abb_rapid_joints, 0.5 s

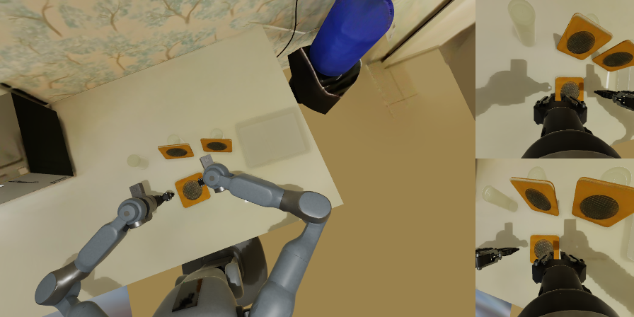R joints 12 48 -61 97 147 -40 55, 448 -73 83, 3 27 -96, 17 -95 -26, 20. L joints 10 -43 36 -108 -147 25 -74, 422 96 83, 11 -25 -96, 13 -96 26, 19. Camera 371 -217 1273, 12 -3 -99, -24 -97 0
T_ROB_R: MoveAbsJ [12.2,47.8,-61.1,97.1,147.0,-40.2,54.9], vmax, fine, tool0;
T_ROB_R: g_MoveTo 20.3;
T_ROB_L: MoveAbsJ [9.9,-43.1,35.9,-107.7,-147.5,25.4,-73.6], vmax, fine, tool0;
T_ROB_L: g_MoveTo 18.5;

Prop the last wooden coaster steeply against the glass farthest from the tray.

T_ROB_R: MoveAbsJ [11.5,49.5,-64.0,95.2,144.1,-38.6,51.4], vmax, fine, tool0;
T_ROB_R: g_MoveTo 18.5;
T_ROB_L: MoveAbsJ [10.3,-44.1,39.3,-105.9,-144.6,24.4,-70.1], vmax, fine, tool0;
T_ROB_L: g_MoveTo 17.5;
